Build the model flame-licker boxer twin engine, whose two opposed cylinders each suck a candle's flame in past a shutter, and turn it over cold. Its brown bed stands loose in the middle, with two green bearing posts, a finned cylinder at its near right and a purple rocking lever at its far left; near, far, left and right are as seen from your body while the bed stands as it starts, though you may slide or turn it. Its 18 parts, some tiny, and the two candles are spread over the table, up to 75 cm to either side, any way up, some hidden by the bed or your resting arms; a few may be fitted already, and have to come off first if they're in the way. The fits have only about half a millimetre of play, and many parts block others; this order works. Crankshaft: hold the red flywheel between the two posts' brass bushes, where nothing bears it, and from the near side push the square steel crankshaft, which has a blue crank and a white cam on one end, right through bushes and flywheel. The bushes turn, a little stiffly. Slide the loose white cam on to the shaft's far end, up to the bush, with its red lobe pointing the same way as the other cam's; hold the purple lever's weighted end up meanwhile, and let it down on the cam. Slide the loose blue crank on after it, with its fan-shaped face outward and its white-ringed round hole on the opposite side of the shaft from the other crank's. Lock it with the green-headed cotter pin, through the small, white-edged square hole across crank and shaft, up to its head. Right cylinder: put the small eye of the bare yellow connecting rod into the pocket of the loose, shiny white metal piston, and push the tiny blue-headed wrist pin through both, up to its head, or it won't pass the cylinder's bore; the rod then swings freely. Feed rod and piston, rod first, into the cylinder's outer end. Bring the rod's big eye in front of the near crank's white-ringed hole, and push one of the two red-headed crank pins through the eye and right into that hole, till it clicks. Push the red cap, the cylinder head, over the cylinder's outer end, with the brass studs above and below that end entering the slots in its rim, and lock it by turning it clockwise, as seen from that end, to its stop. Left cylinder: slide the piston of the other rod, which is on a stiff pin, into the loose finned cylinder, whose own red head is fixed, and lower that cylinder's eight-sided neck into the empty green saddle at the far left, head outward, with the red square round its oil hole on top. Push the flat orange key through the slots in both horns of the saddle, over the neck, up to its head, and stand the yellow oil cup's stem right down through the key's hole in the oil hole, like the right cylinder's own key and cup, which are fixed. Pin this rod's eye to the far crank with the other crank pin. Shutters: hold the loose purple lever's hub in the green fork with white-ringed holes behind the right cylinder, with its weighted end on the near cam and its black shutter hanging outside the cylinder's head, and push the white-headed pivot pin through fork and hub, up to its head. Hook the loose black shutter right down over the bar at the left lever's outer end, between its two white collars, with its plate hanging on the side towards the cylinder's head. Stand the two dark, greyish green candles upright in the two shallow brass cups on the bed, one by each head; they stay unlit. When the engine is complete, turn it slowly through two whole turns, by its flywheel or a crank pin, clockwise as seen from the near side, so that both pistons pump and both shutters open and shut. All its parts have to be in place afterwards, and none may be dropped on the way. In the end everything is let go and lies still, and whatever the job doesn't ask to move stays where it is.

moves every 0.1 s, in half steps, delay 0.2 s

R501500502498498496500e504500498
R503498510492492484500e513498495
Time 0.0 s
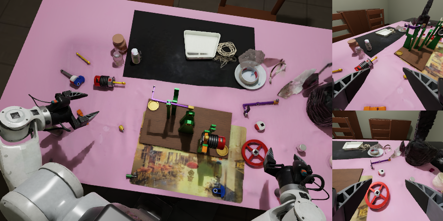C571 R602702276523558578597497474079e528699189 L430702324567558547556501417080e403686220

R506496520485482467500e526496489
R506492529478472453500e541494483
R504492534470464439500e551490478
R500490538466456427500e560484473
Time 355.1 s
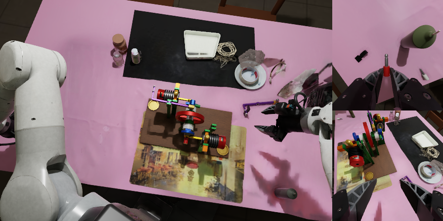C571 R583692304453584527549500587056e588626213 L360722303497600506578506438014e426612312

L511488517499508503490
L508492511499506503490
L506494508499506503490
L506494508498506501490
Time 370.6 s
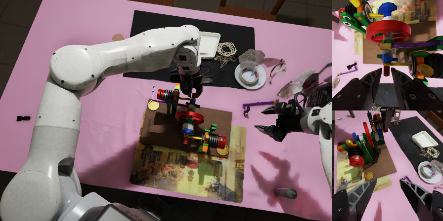C571 R583692304453584527549500587056e588626213 L527702333517596478404521519022e446620314

L497474506
L497484506
L499494503
hold
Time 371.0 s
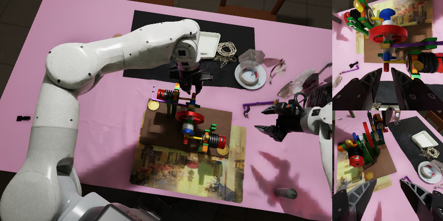C571 R583692304453584527549500587056e588626213 L526697334517596478404521519022e445619314

hold
R495484521506510503495
R490468541513522507495
R489494544516526510493
R492530536517528511493
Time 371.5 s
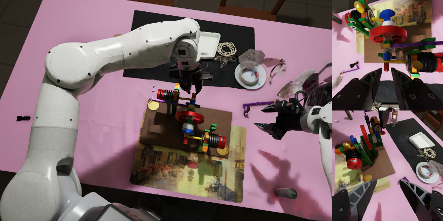C571 R582689308453581534556497583051e589627211 L526697334517596478404521519022e445618314

R495562521514528513493
R498568513514528513493
R501570506515528512493
R501572502515528512493
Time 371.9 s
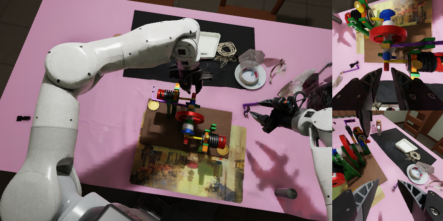C571 R581695315456573552570492571043e590632207 L526697334517596478404521519022e445618314

R503574501514530513493
R503574501514528513493
R504574498515528512495
R505576497515528512500
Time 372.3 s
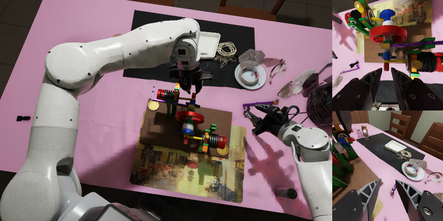C571 R583708319464560572585490551031e590641201 L526697334517596478404521519022e445618314

R504576495514528513500
R506576499514528513500
R498550496506516508500
R498546496504514507500
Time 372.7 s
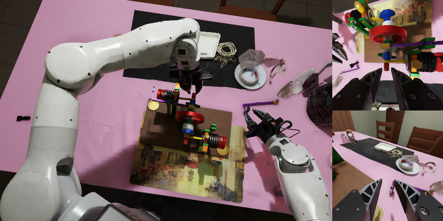C571 R585719320475549584594491533029e588649198 L526697334517596478404521519022e445618314

R506538503510518506500
R504548498508516507500
R498532496503508505500
R500522500505508504500
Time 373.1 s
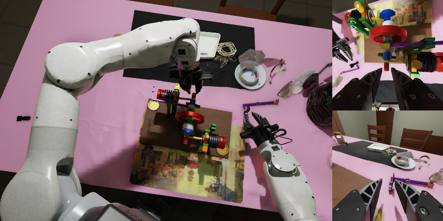C571 R587727320483542589597493521029e586655198 L526697334517596478404521519022e445618314

R506518503507510505500
R503526501505510504500
R503520501504508503500
R500514500502504504500
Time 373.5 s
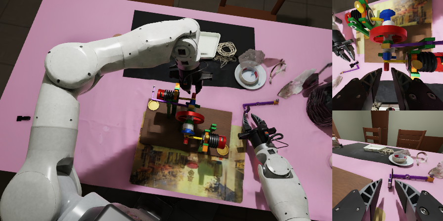C571 R588732320489538592599496513029e584659199 L526697334517596478404521519022e445618314

R503514501502504504500
R501512502504506503500
R500512500503506501500
R500512500501504502500
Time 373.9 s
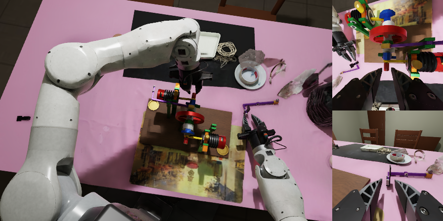C571 R589734321492535593599497510029e583661200 L526697334517596478404521519022e445618314

R500508500
R498504501
hold
hold
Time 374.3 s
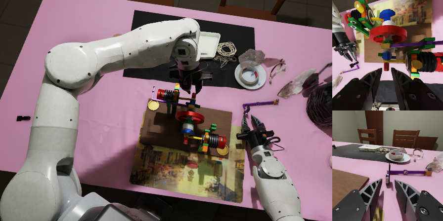C571 R589736320494535593600497508029e582662200 L526697334517596478404521519022e445618314

hold
R498504513501500502493
R496506522501500502493
R493508529
R493508531
R495506525
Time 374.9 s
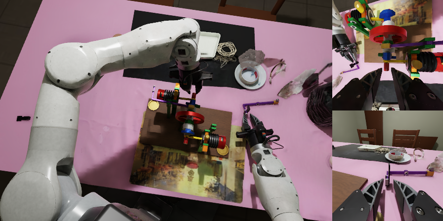C571 R589737323494535593600498508023e581664203 L526697334517596478404521519022e445618314

R497502520
R498500513
R498498510
R499496507
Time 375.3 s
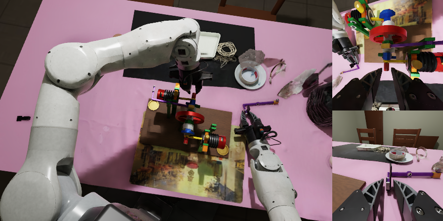C571 R588739327493535593600498508023e579665207 L526697334517596478404521519022e445618314

R500496504
R501496502502498499478
R501496502500498500478
R501498502500500500490
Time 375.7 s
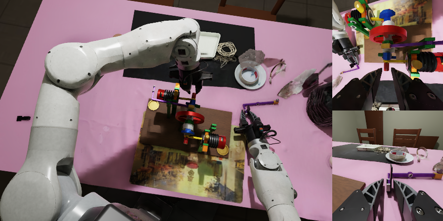C571 R588739328493535594600498508016e578666208 L526697334517596478404521519022e445618314

R501498502500500500491
R501498502500500500490
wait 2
R501490502
R501484502
R503468501
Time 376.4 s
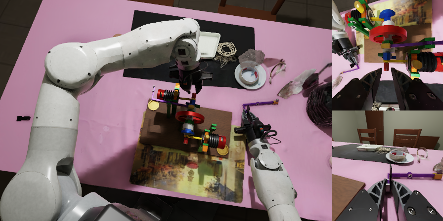C571 R588738328492535593600499509010e579665207 L526697334517596478404521519022e445618314

R506456499
R507466501
R509484500
R506496499
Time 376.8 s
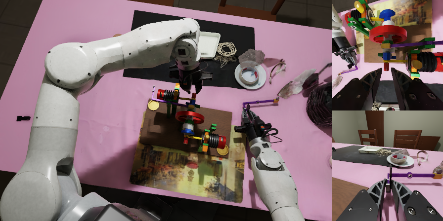C571 R587732328492535593600499509010e581663205 L526697334517596478404521519022e445618314

R504496500
R504498500
R504496500
R503496501
R503496501
R504498500
R504498500
R504498500
R503496501
R503496501
R502486499499492485490
R503476496496484471490
R508464498496480466490
R511460499497480468490
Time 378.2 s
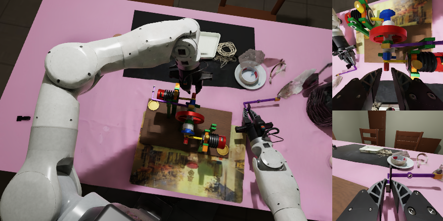C571 R587731327490538592598489515010e582660205 L526697334517596478404521519022e445618314

R509460500498480467490
R506462499499480464490
R506462499499480464490
R506460499500480466490
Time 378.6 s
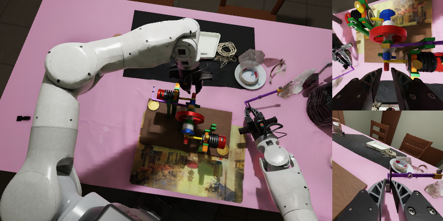C571 R587726326486542590591469528010e585654204 L526697334517596478404521519022e445618314

R504458500503482467490
R504460498503482467490
R504460498502480465490
R504460500504480464490
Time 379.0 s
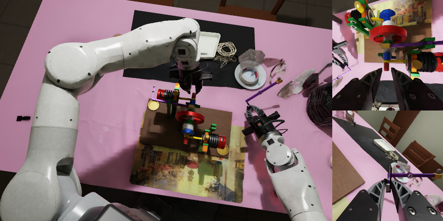C571 R587719326484546587575449541010e588649203 L526697334517596478404521519022e445618314

R503458501506482465490
R502460499506482465490
R502458499506482465490
R502458499507482467490
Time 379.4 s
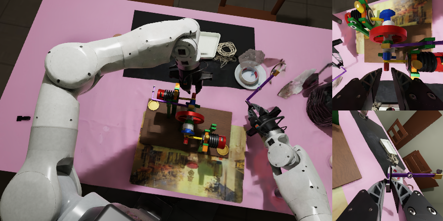C571 R587713325483548586553431549010e589644201 L526697334517596478404521519022e445618314

R501456497509484466490
R498458496509484466490
R496458497510484468490
R496458497512484467490
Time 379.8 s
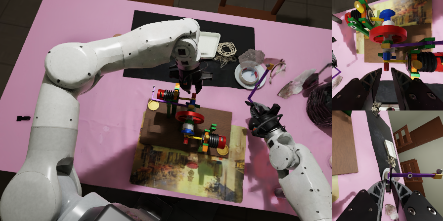C571 R586706325484548586527418551010e590639199 L526697334517596478404521519022e445618314

R495458494511484465490
R494458492511484465490
R492456493514486466490
R490460489515486468490
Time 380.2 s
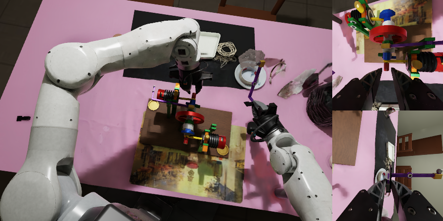C571 R584699324485546587500412547010e591636196 L526697334517596478404521519022e445618314

R485462485515486468490
R487464484515488465490
R484466482515488465490
R480468479516490467490
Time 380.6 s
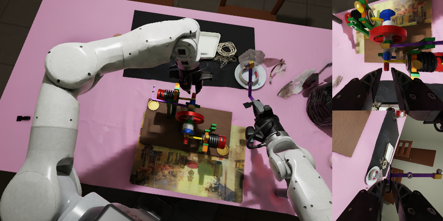C571 R581691321487540591469411535010e592633191 L526697334517596478404521519022e445618314

R478472475516492467490
R476476472516492467490
R475480470516492467490
R477484469516494467490
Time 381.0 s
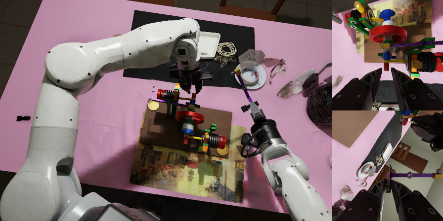C571 R576686317490533594445419522010e592631185 L526697334517596478404521519022e445618314

R476490467515496465490
R475494466515496465490
R472496465514498466490
R474502464514500466490
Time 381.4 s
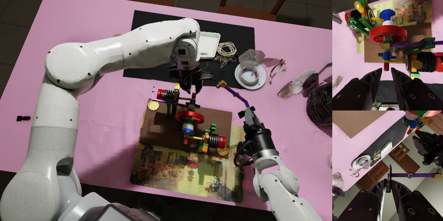C571 R572683312493525597427433512010e591631181 L526697334517596478404521519022e445618314

R473502462515500468490
R475508461515502468490
R473508462514504466490
R472510463512506467490
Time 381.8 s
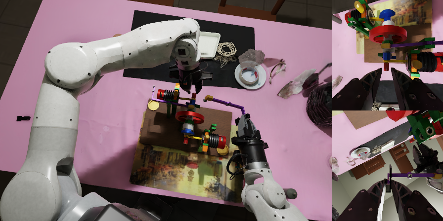C571 R567682304499513599410456505010e591633178 L526697334517596478404521519022e445618314

R470510464512506467490
R470512464510508468490
R479512477504504482490
R478510480503504485490
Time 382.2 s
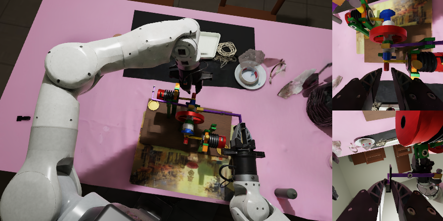C571 R563684296508503600402482508010e591635179 L526697334517596478404521519022e445618314

R482506478507508478490
R476512476504506482490
R484512486500502491490
R487510489501502493490
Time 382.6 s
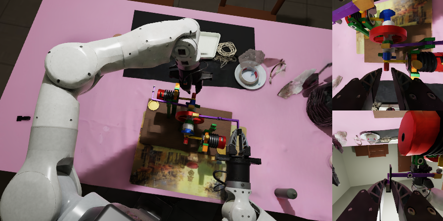C571 R560684292512498599401495512010e591637181 L526697334517596478404521519022e445618314

R489504488502504490490
R487508489502504490490
R488506490503504492490
R489506492501504493490
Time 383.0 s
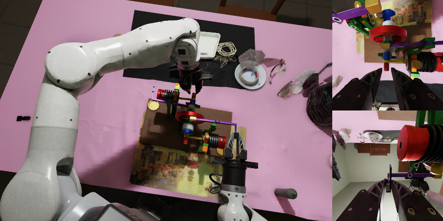C571 R558685290515496599401501515010e591640182 L526697334517596478404521519022e445618314

R491506491501502493490
R491504491501502493490
R495504494
R494502497
